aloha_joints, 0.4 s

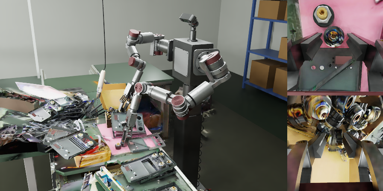R joints 4 100 -17 -62 76 75 -22, 428 -102 82, 42 -6 -90, 83 43 36, 34. L joints 30 76 -30 -71 -41 88 -59, 525 269 25, 29 2 -96, -6 -100 -3, 48. Camera 938 1738 880, -32 -88 -34, -94 34 0
[0.528, 1.334, -0.526, -1.234, -0.719, 1.531, -1.021, 0.58, 0.067, 1.737, -0.300, -1.079, 1.331, 1.316, -0.381, 0.42]

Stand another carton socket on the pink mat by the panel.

[0.522, 1.330, -0.532, -1.242, -0.726, 1.542, -1.021, 0.61, 0.075, 1.736, -0.298, -1.086, 1.337, 1.321, -0.378, 0.00]
